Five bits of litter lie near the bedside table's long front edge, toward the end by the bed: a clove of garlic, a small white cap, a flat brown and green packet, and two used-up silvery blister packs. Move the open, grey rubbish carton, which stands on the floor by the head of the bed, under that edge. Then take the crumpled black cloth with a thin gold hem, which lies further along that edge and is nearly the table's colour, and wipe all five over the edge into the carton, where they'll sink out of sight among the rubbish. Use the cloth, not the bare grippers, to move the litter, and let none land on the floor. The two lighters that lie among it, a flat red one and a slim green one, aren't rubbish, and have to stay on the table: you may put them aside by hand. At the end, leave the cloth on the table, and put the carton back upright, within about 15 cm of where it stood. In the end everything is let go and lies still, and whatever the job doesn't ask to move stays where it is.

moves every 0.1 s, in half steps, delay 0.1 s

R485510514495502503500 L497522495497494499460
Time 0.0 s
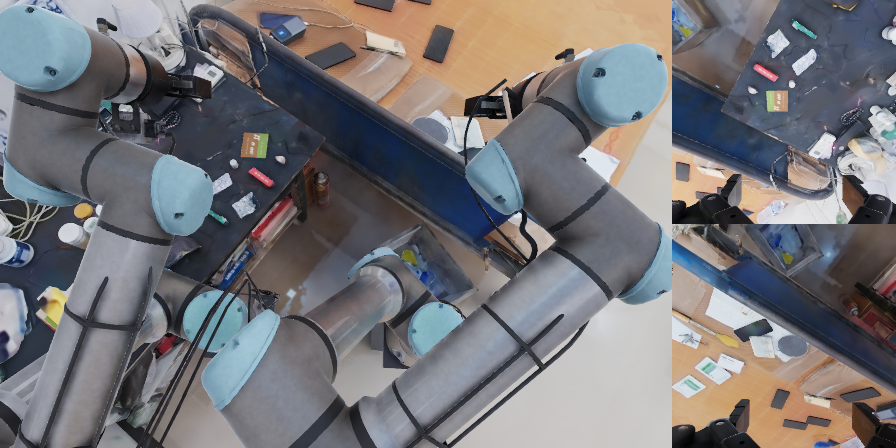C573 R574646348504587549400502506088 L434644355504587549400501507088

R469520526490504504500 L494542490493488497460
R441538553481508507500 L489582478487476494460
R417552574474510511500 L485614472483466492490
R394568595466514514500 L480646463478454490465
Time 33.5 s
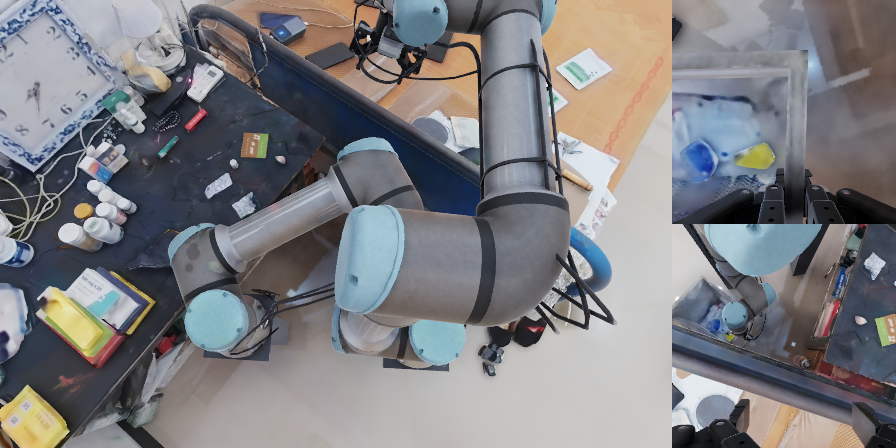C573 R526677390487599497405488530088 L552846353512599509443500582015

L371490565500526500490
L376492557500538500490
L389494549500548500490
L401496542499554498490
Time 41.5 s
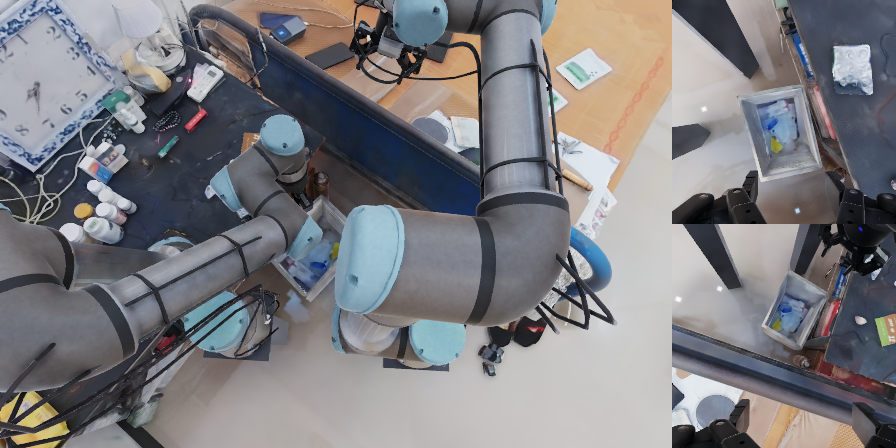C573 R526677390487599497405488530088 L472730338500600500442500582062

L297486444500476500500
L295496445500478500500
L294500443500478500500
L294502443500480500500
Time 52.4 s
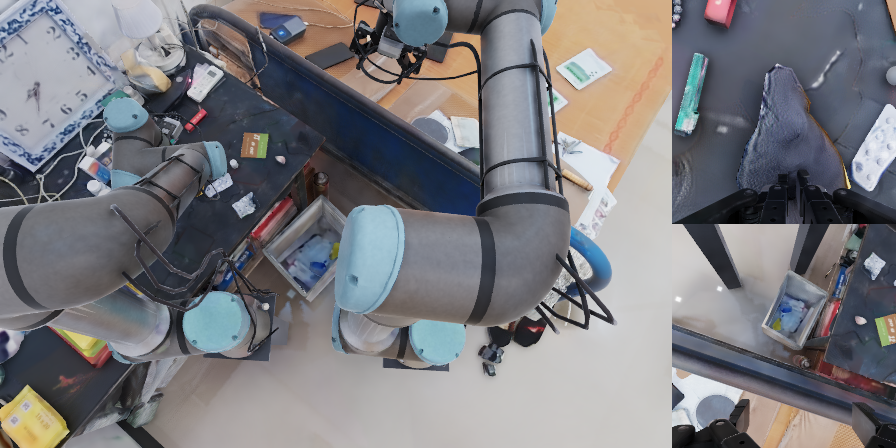C573 R526677390487599497405488530088 L396746358500600500593500463011

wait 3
L501500497500508500490
L505500497500516500490
L510500494500536500490
L517500490500552500490
L528500485500560500490
L540500480500564500490
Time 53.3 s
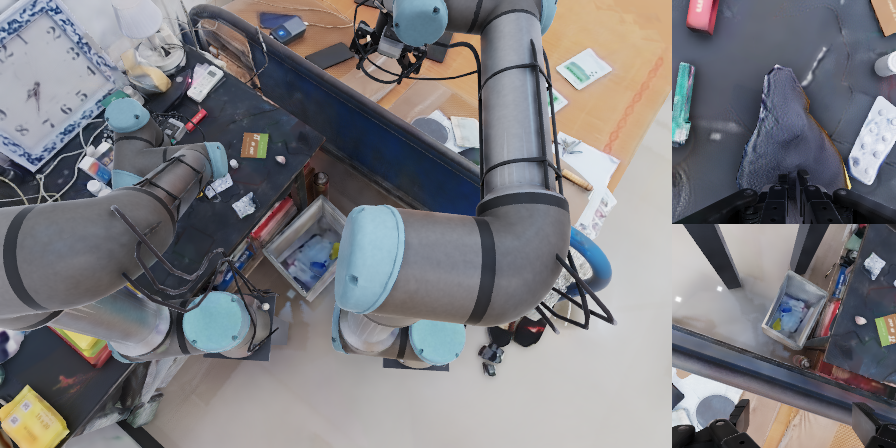C573 R526677390487599497405488530088 L398746357500600500586500449010

L555500476500548500490
L568500473500534500490
L577500472500520500490
L583500471502510499490
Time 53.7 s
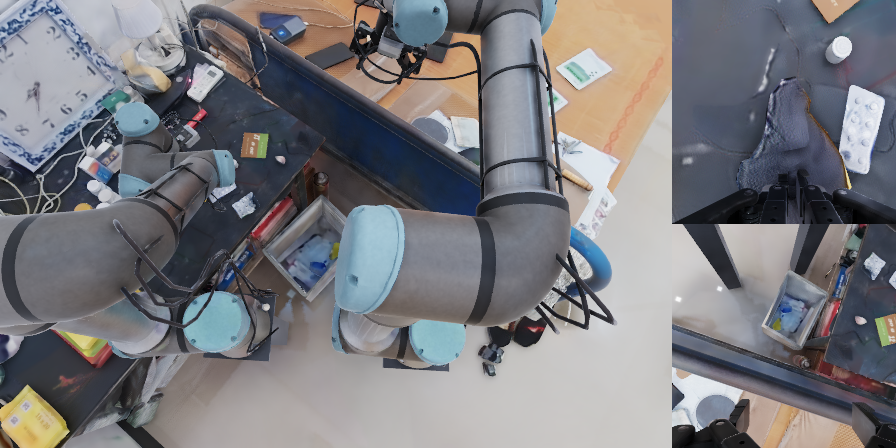C573 R526677390487599497405488530088 L405746355500600500575500434010

L577498472
L569498474
L550498481
L532500487
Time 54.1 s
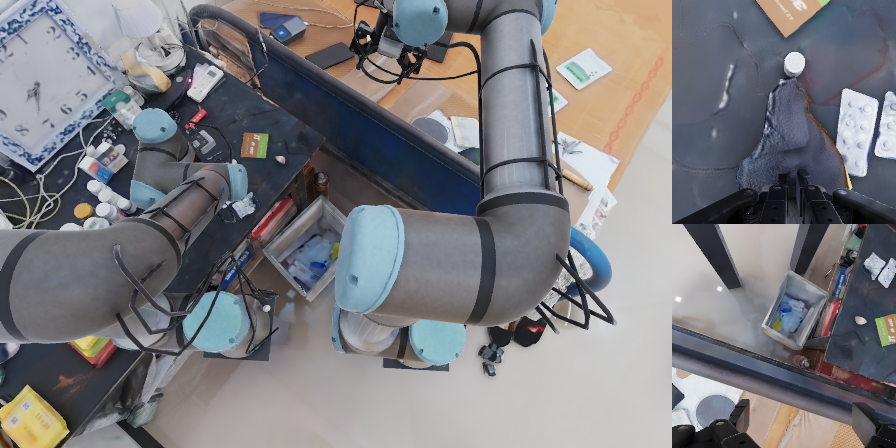C573 R526677390487599497405488530088 L413746352500600500574500432010

L519500493
L510500496
L505500497
hold
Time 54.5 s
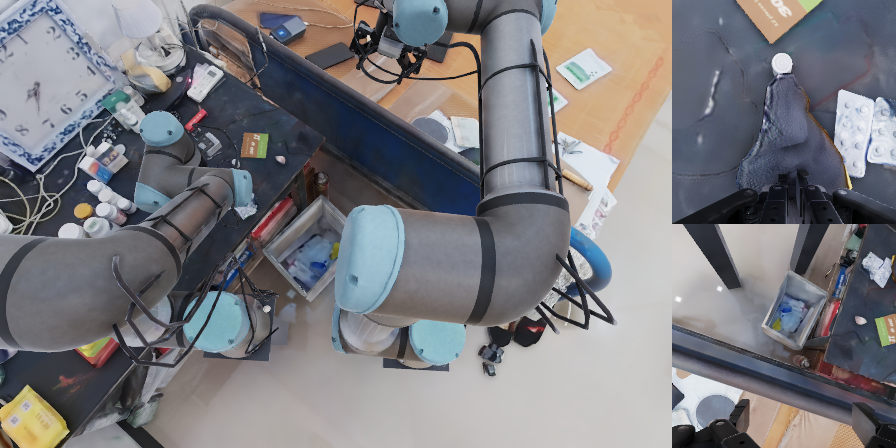C573 R526677390487599497405488530088 L415746351500600500574500432010

hold
hold
hold
hold
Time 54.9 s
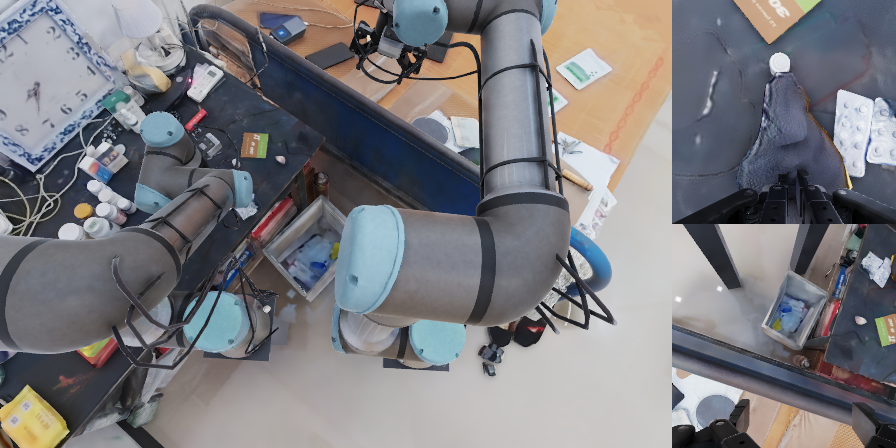C573 R526677390487599497405488530088 L416746351500600500574500432010

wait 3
L517500494
L537500487
L560500480
L579500473
L591500468
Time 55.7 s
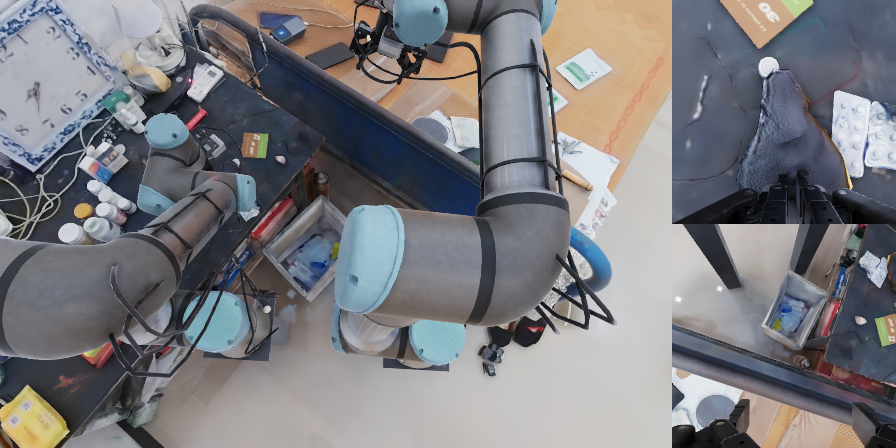C573 R526677390487599497405488530088 L421746349500600501573500432010

L599500466
L602500464
L602500464
L604500462
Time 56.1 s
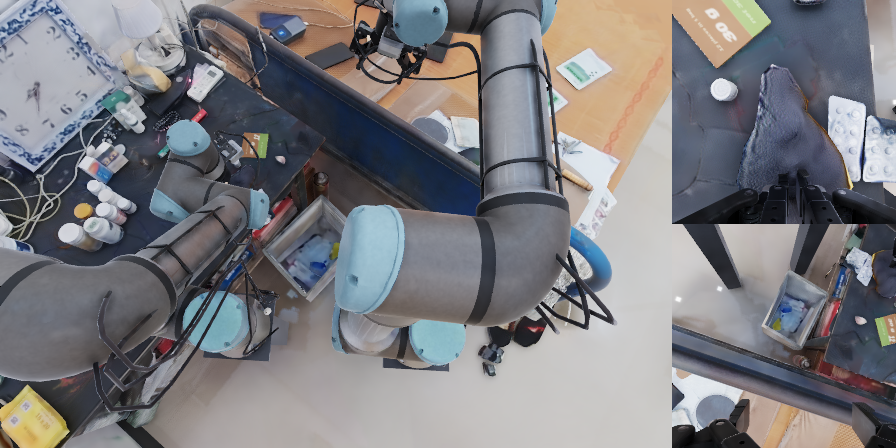C573 R526677390487599497405488530088 L433746345500600501573500432010

L603502461
L593502464
L585502467
L561500477
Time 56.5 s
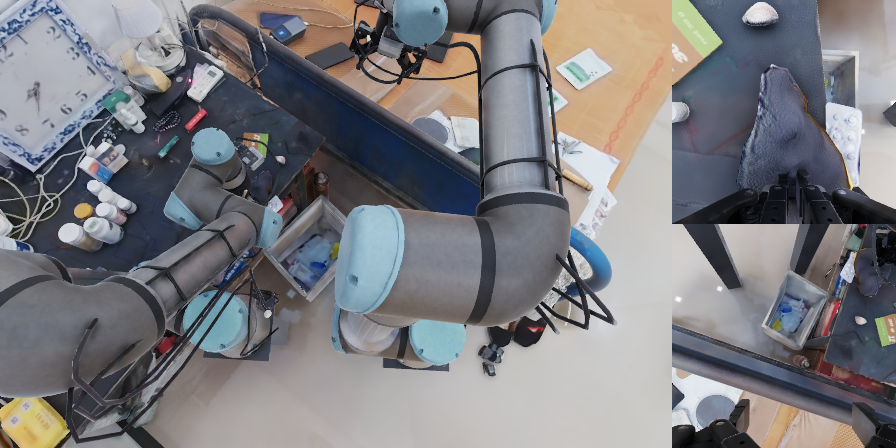C573 R526677390487599497405488530088 L445746341500600501573500432010

L540500485
L500500496498508501490
L467500504498514501490
L421500513498522501490
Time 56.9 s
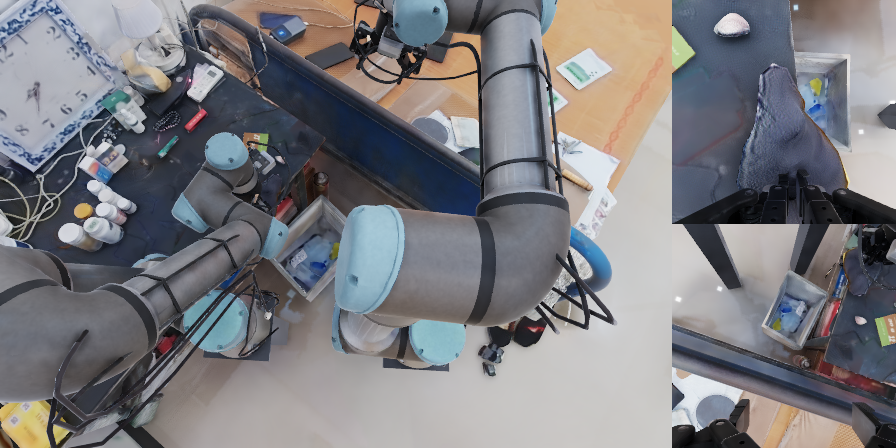C573 R526677390487599497405488530088 L448746339500600500572500431010

L387500522500526500490
L360500532500526500490
L344500539500522500490
L335500552500518500490
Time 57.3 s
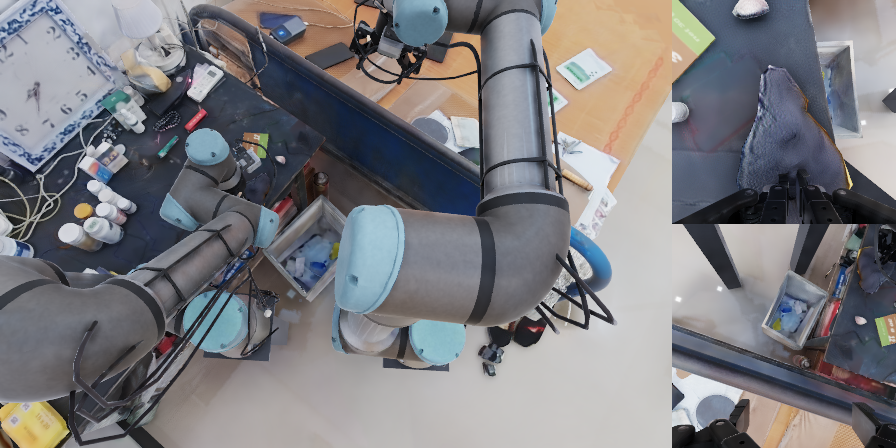C573 R526677390487599497405488530088 L435746342500600500565500424010

L334500562500516500490
L345502583500516500490
L356502602500518500490
L392502627500522500490
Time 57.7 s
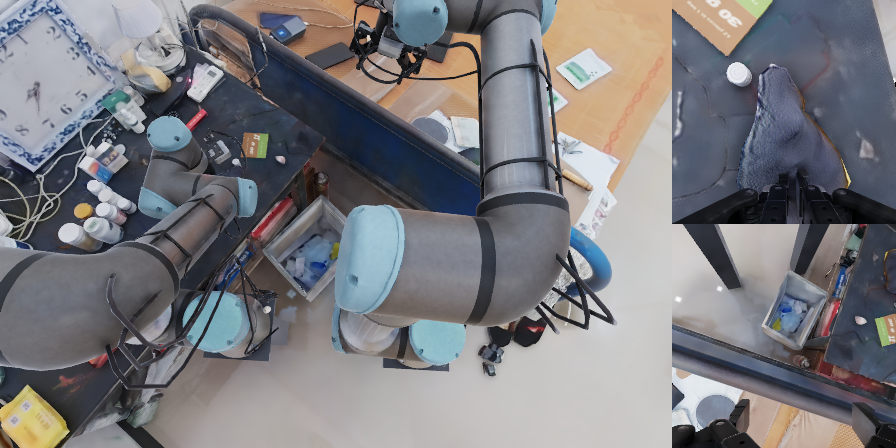C573 R526677390487599497405488530088 L418746349500600500560500420010

L425502646500528500490
L470502654500532500490
L505502658500536500490
L524502635500534500490
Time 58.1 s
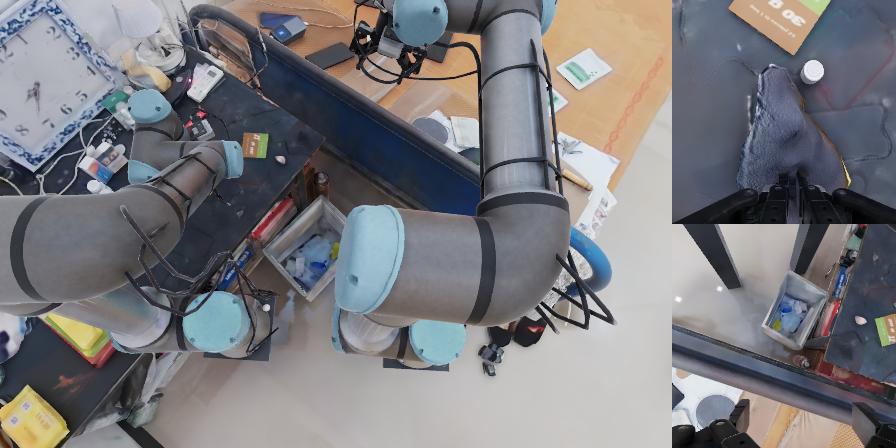C573 R526677390487599497405488530088 L408746368500600500549500413010

L534502613500530500490
L530502576500520500490
L521502546500512500490
L513502525500506500490
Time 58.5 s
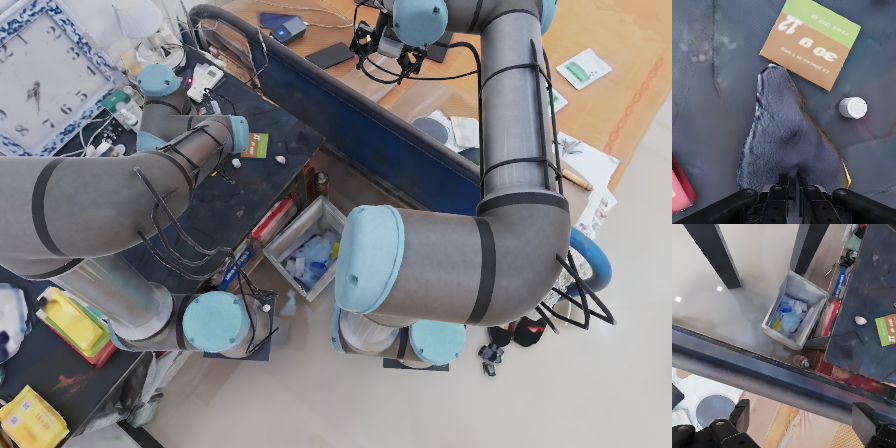C573 R526677390487599497405488530088 L411746380500600500539500408010

L506502513
L504502507
hold
hold
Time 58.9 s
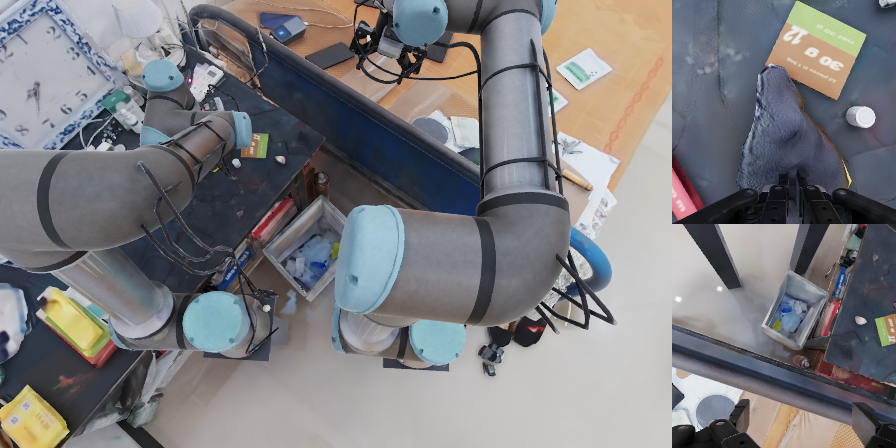C573 R526677390487599497405488530088 L412746382500600500538500408010

hold
hold
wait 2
L511500484
L526500473
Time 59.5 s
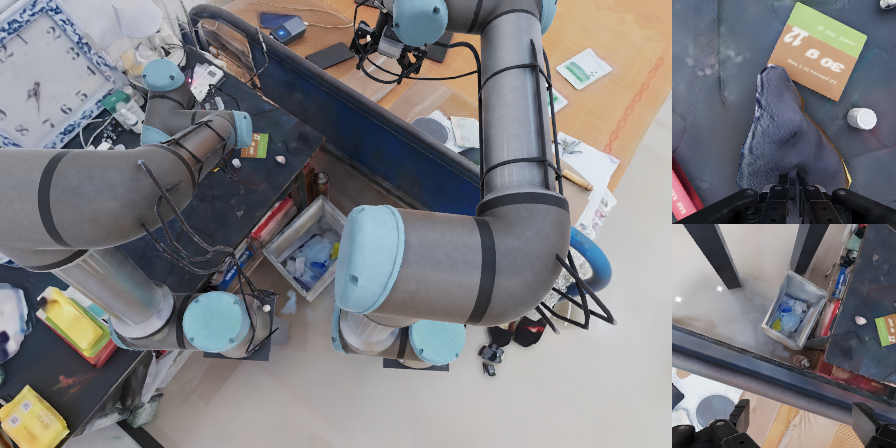C573 R526677390487599497405488530088 L412746382500600500538500408010

L543498455
L555498445
L566498436
L570498431
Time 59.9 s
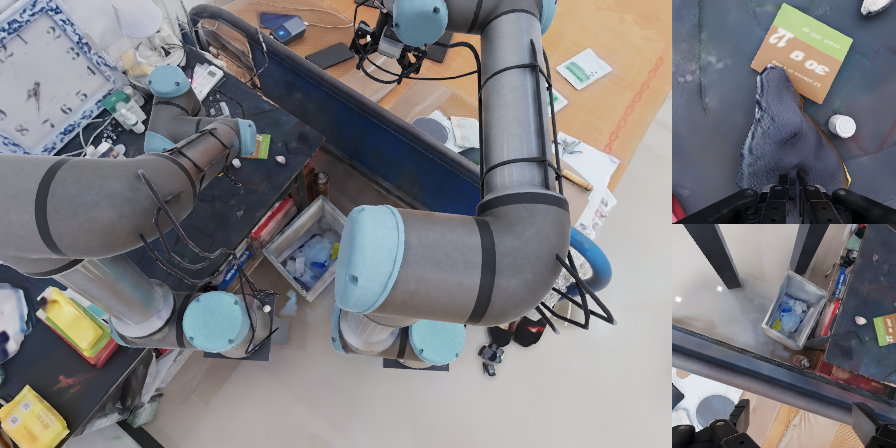C573 R526677390487599497405488530088 L418746377500600500538500408010

L574498429
L575498426
L575498426
L575500426
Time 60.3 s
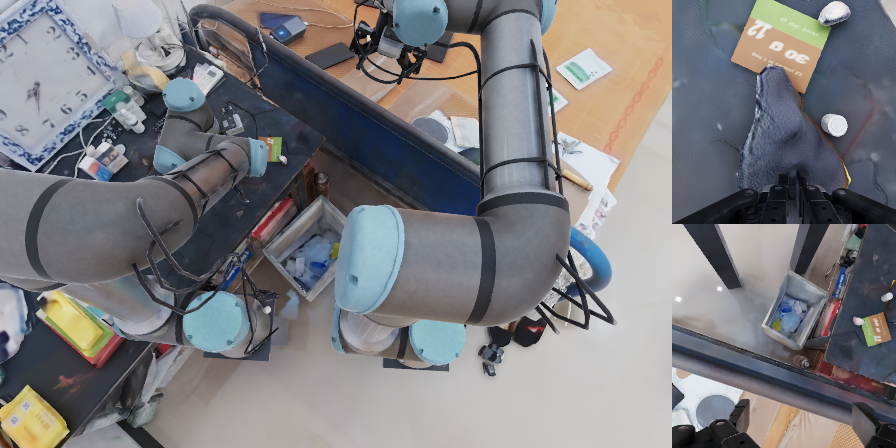C573 R526677390487599497405488530088 L427746368500600500538500408010

L575500426
L575500426
L575500426
L575498426
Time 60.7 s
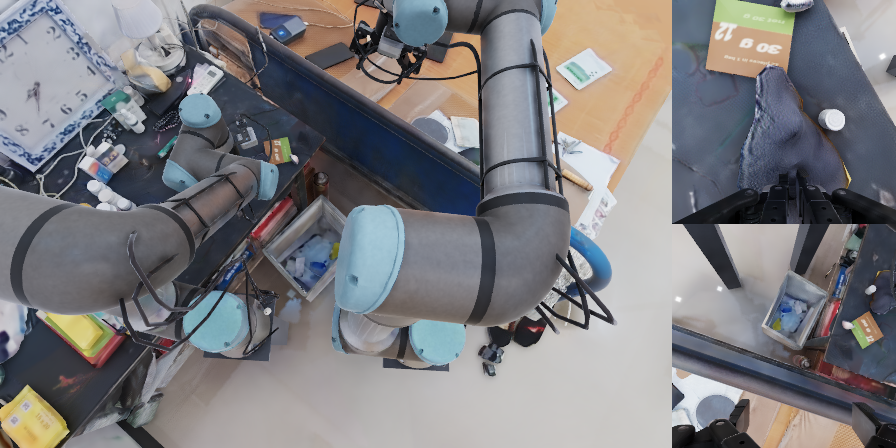C573 R526677390487599497405488530088 L436746359500600500538500408010

L575498426
L576498428
L569500432
L561500439
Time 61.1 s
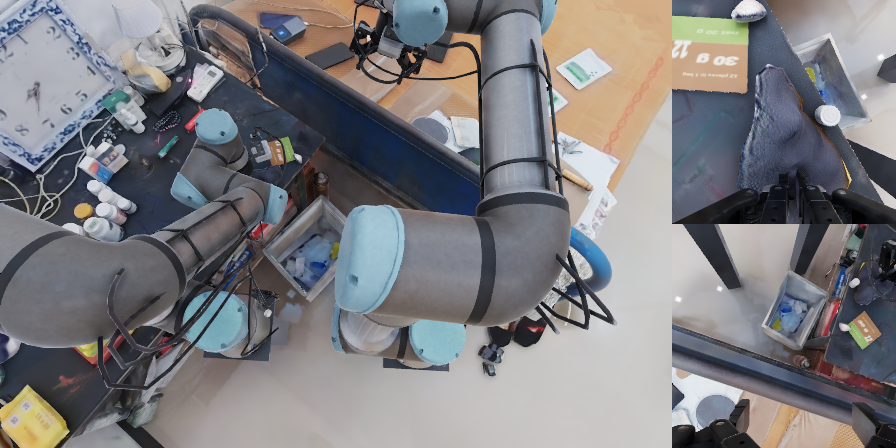C573 R526677390487599497405488530088 L445746350500600500538500408010

L544500457
L527500472
L501500486500506500491
L476500496500512500491
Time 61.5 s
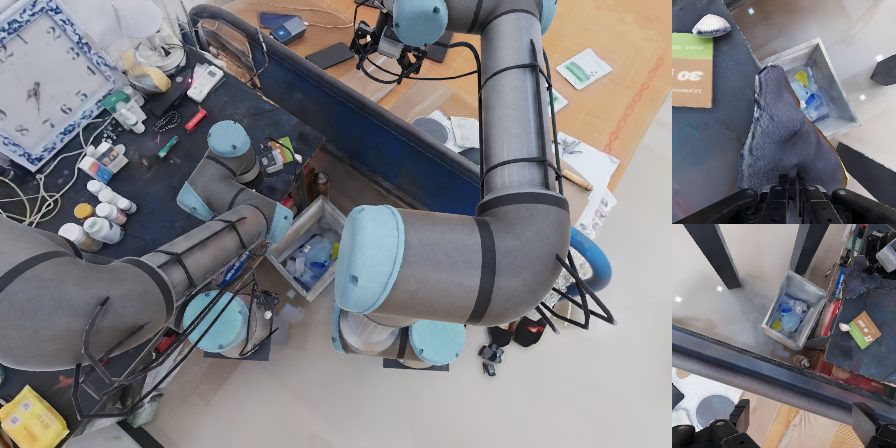C573 R526677390487599497405488530088 L450746345500600500538500408009

L445500475500510500491
L417498452500504500491
L391498437500496500491
L375498429500490500491
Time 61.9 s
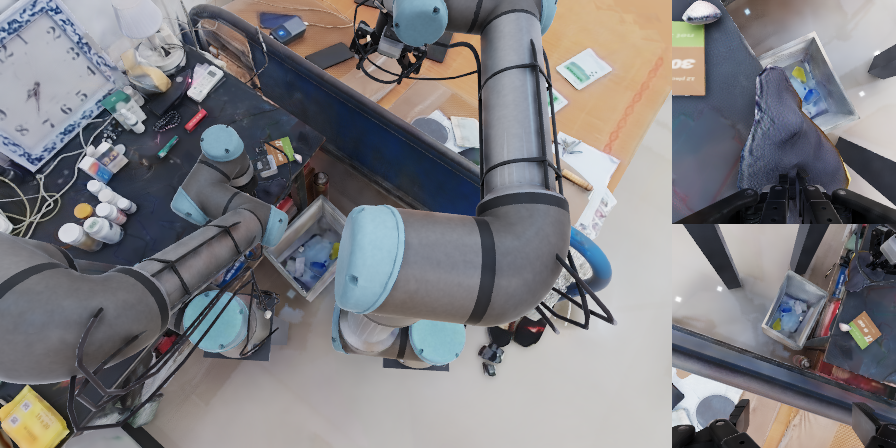C573 R526677390487599497405488530088 L443746341500600500535500406009

L375500476500492500491
L381500524
L407500578500502500491
L430500620500508500491
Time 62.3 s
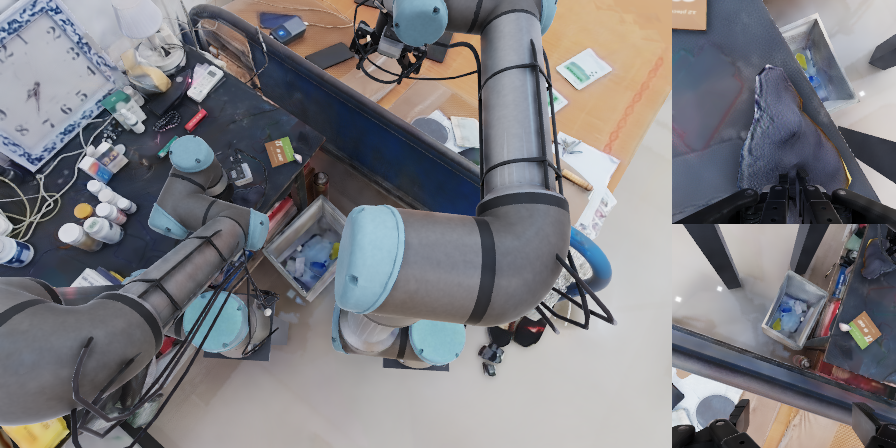C573 R526677390487599497405488530088 L429746339500600500538500408009

L456500646501512502491
L474500661501516502491
L486500668501518502491
L495500672500518500491
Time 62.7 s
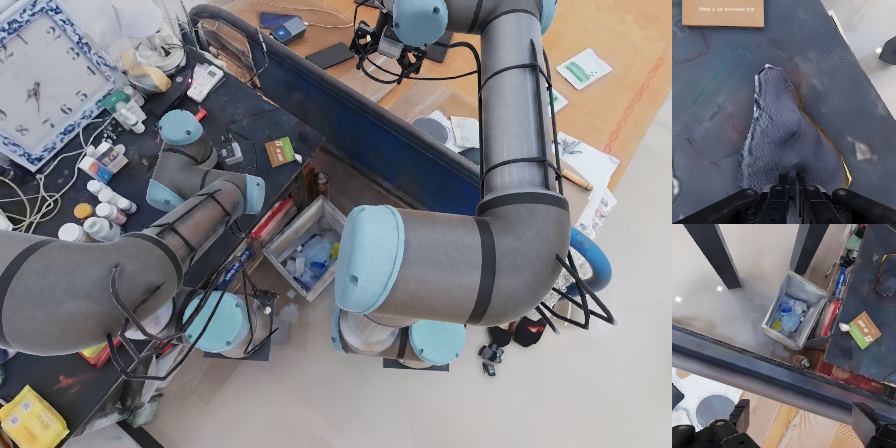C573 R526677390487599497405488530088 L425746356500600500533500406009

L500502673500520500491
L505502673500520500491
L509502672500520500491
L513502670500520500491
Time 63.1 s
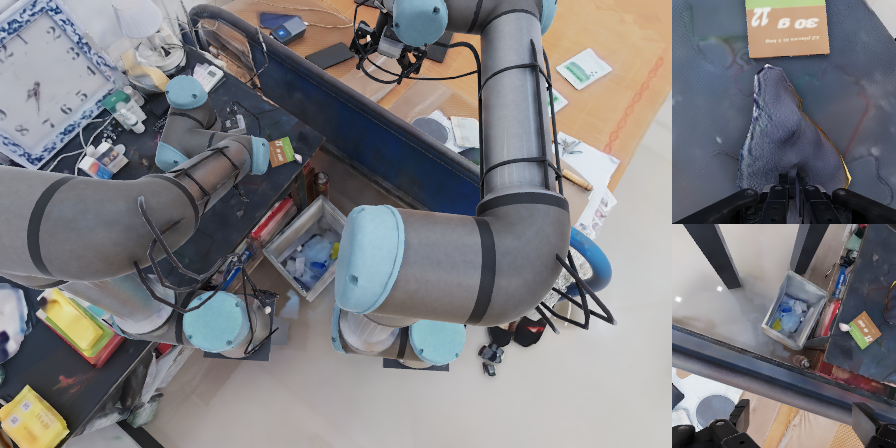C573 R526677390487599497405488530088 L425746374500600500526500403009

L515502671500520500491
L515502671500522500491
L515502667500520500491
L516502664500520500491
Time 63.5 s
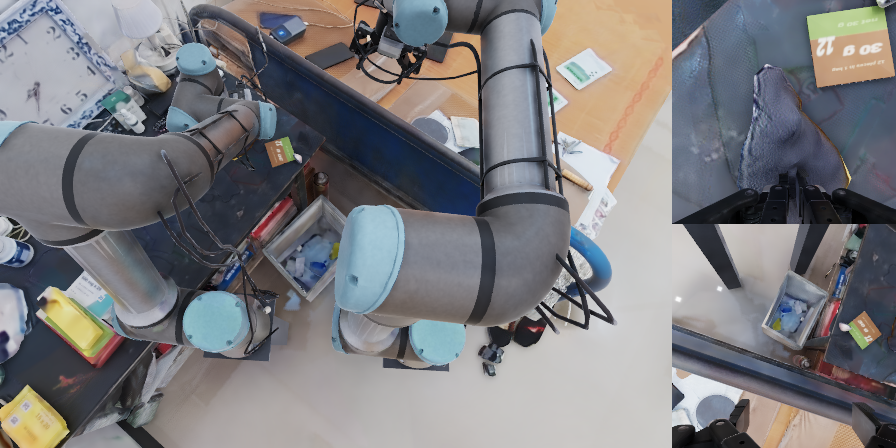C573 R526677390487599497405488530088 L428746397500600500517500401009

L513502640502518499491
L508502617502514499491
L504502580500510500491
L501502551500506500491
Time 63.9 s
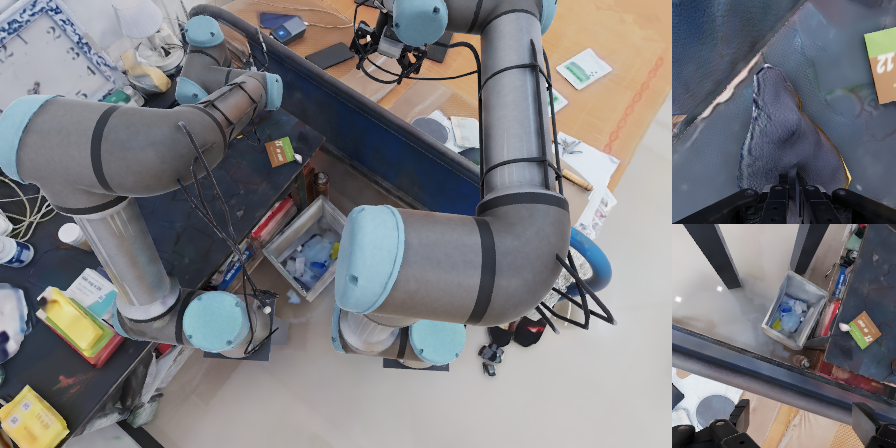C573 R526677390487599497405488530088 L430745413500600500510500400009

L497504530
L494504518
L495502510
L493502507
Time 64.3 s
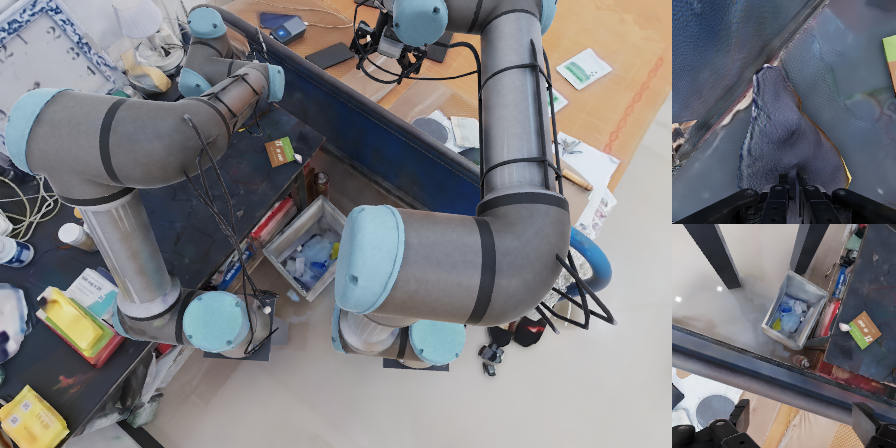C573 R526677390487599497405488530088 L431746416500600500509500400009

L493502504
L492502502
L493502500
L497500499
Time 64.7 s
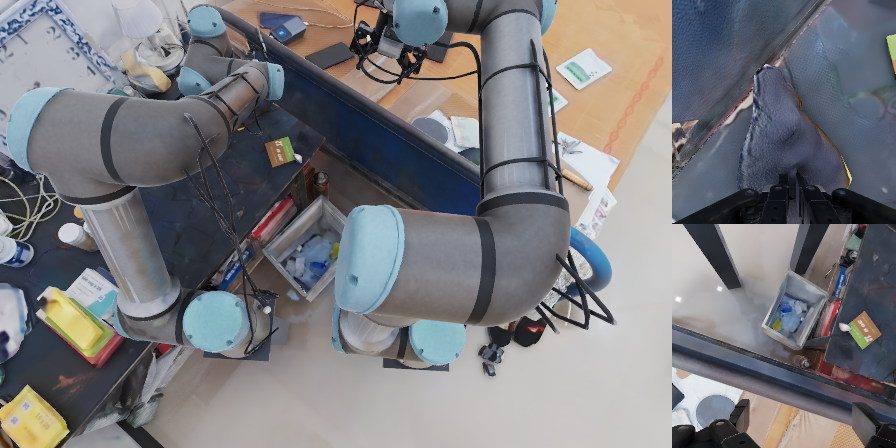C573 R526677390487599497405488530088 L430746416500600500508500400009

L499500498
hold
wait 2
L521500492500506500491
L539500488500510500491
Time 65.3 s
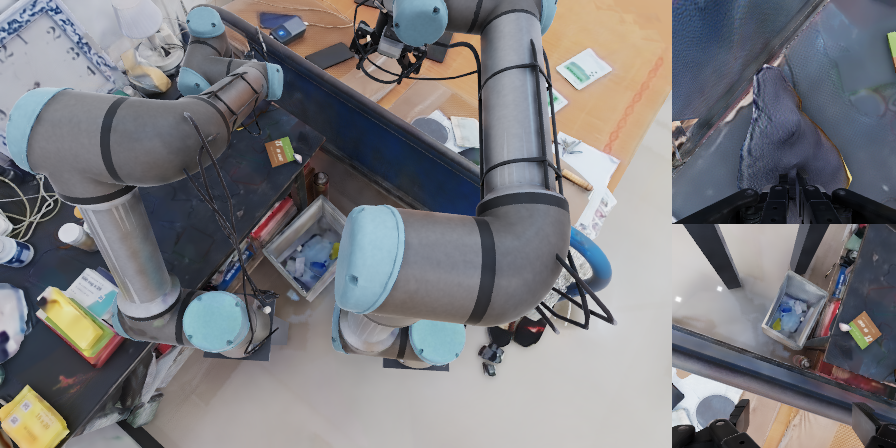C573 R526677390487599497405488530088 L430746416500600500508500400009

L570498481500520500491
L594498473500526500491
L611498470500532500491
L622498465500534500491
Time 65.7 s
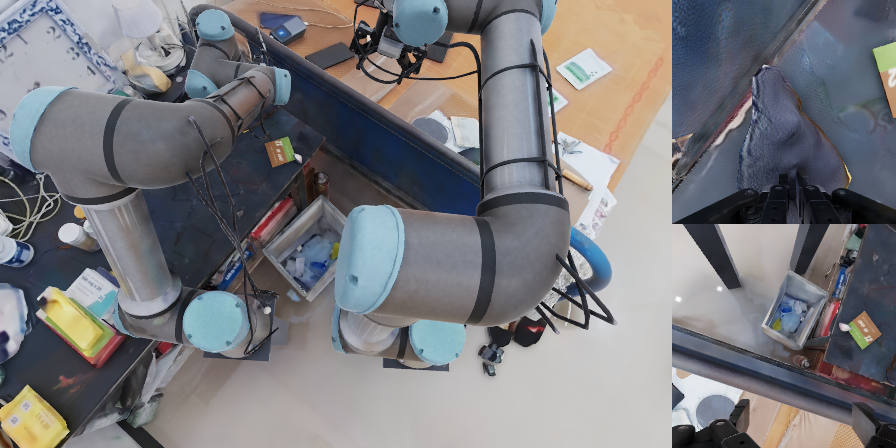C573 R526677390487599497405488530088 L437746414500600500502500400009

L618498456500532500491
L613498447500530500491
L594498431500522500491
L575498419502514499491
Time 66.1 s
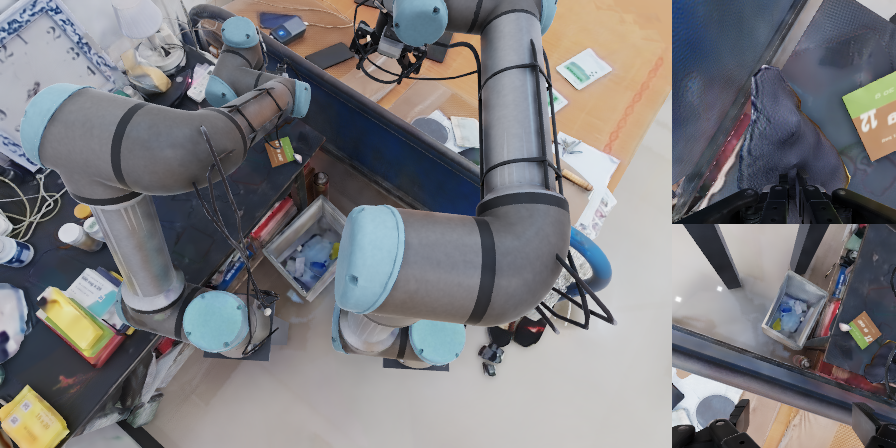C573 R526677390487599497405488530088 L451746409500600500489500401009

L559498408502508499491
L548498403
L543498398
L541498398
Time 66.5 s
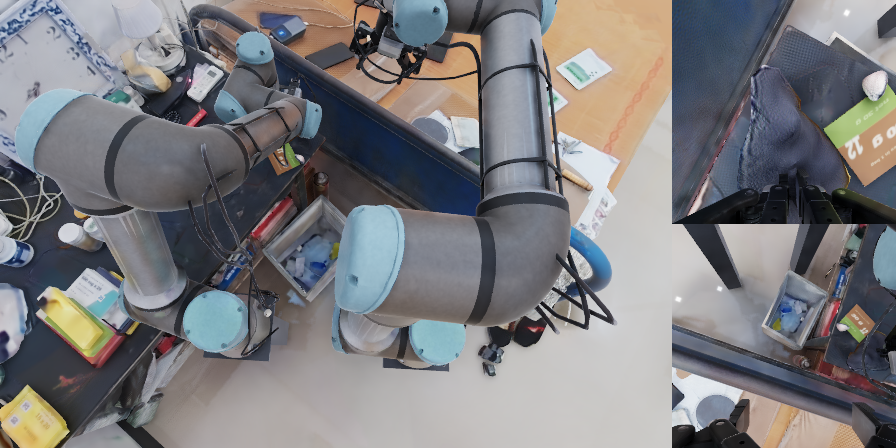C573 R526677390487599497405488530088 L459746397500600500484500401009

L540498396
L540498396
L537498395
L537498395
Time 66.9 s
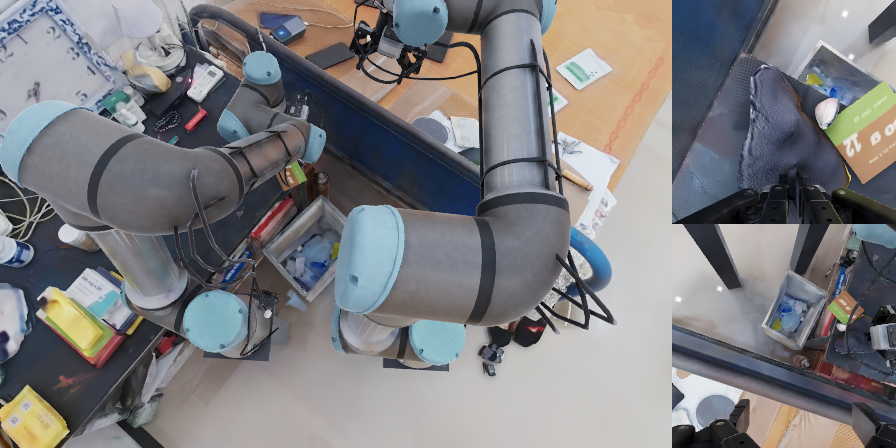C573 R526677390487599497405488530088 L464746385500600500484500401009

L533500405
L531500413
L524500439
L515498460
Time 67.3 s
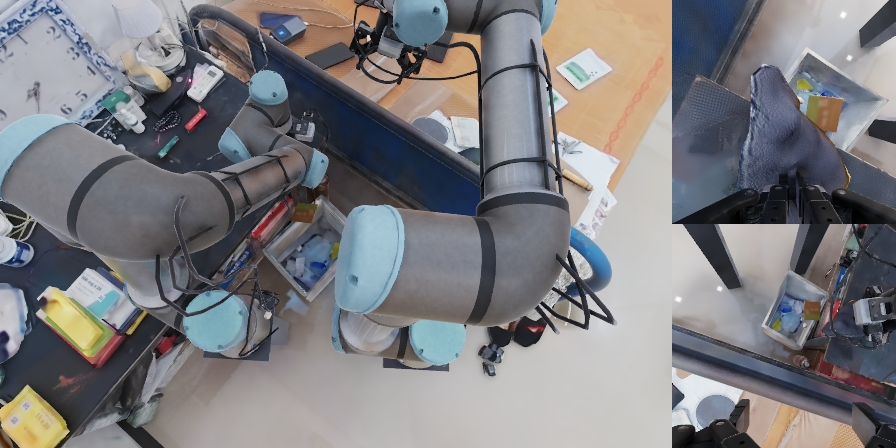C573 R526677390487599497405488530088 L467746374500600501484500401009

L494498483499494498491
L476498498499488498491
L443498514499476498491
L415498526500466500491
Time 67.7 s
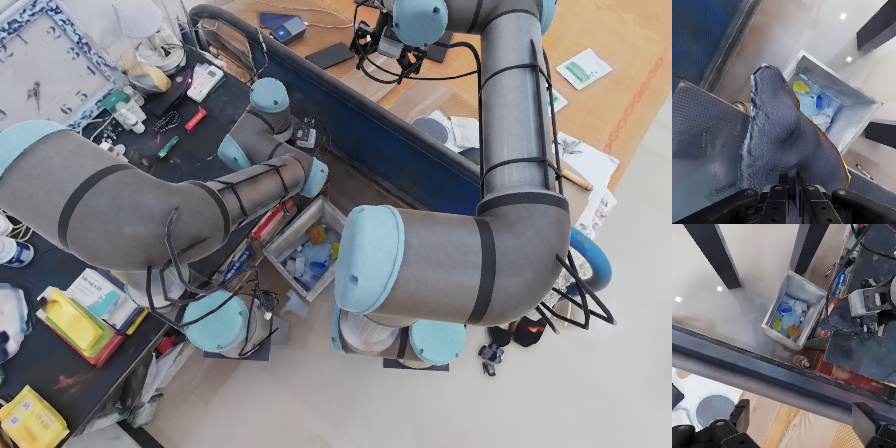C573 R526677390487599497405488530088 L467746371500600500486500401009

L396498533500458500491
L386500539500454500491
L397500535500458500491
L410500529500464500491
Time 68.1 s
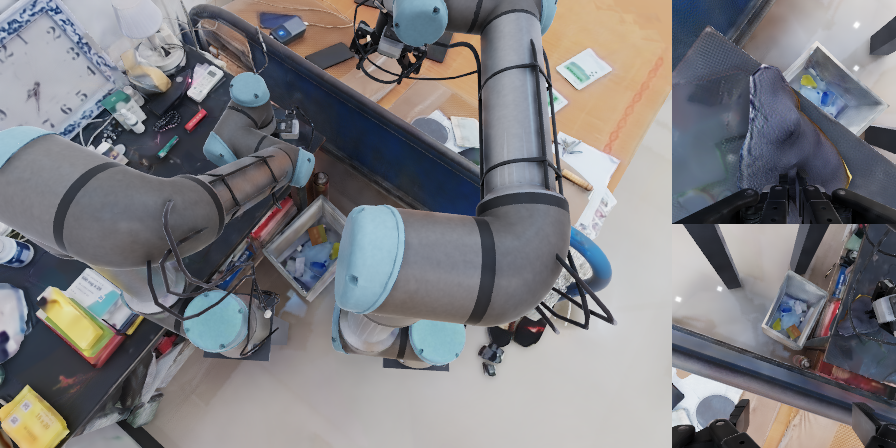C573 R526677390487599497405488530088 L454746375500600500504500400009

L440500520500476500491
L463500513500484500491
L481500507500492500491
L490500504
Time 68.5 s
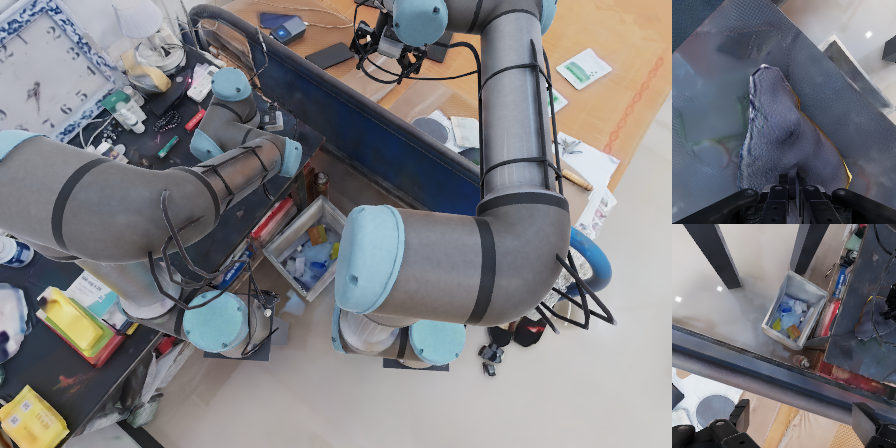C573 R526677390487599497405488530088 L447746378500600500514500401009

L495500503
hold
hold
hold
